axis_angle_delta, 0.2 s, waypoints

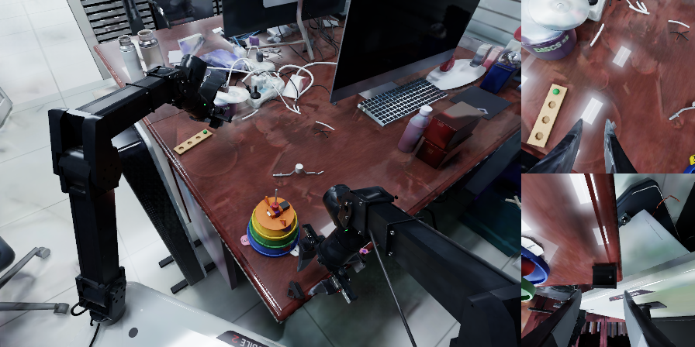R 198 -76 58, -32 32 -89, -71 -71 0, 49. L 521 297 133, 56 -10 -82, -14 -99 2, 28. Camera -43 -61 654, 61 24 -75, 36 -93 0

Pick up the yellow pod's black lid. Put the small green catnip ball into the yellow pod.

right position: 0.0 0.0 0.0; gripper: 5.0
left position: 1.4 4.9 -2.1; rotation: 0.08 0.26 0.96 11.4; gripper: 2.7
